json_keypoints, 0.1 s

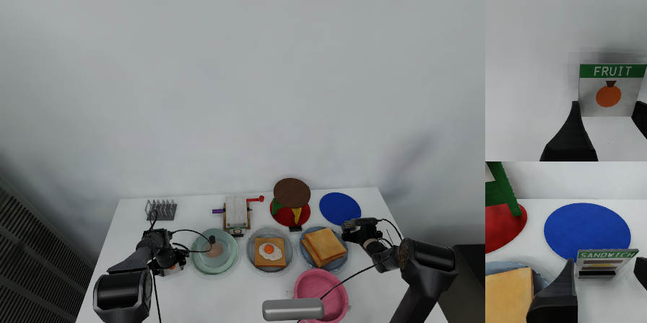R 413 -378 49, 86 2 -51, 3 -100 1, 70. L 289 314 39, -1 0 -100, 30 -95 0, 61. Camera -101 59 959, 70 -2 -71, -5 -100 -2
{"right": {"points": [309.8, -380.8, 110.7, 411.7, -333.3, 49.1, 414.3, -423.5, 49.8]}, "left": {"points": [289.6, 314.8, 159.2, 300.8, 275.8, 39.2, 276.4, 353.1, 39.2]}}

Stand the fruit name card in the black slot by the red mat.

{"right": {"points": [309.8, -380.7, 110.8, 411.7, -333.2, 49.2, 414.3, -423.3, 49.9]}, "left": {"points": [290.1, 316.1, 167.8, 295.6, 297.4, 47.8, 283.4, 335.3, 47.9]}}
